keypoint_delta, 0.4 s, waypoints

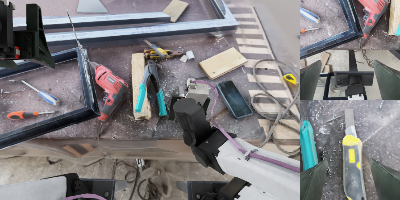R 121 515 234, 6 50 87, 100 3 -9, 70. L -270 254 228, 2 89 46, 100 -2 0, 87. Camera 570, -1 89 46, 100 1 0

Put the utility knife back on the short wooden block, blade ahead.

R506525503494522486503514490 L500500500
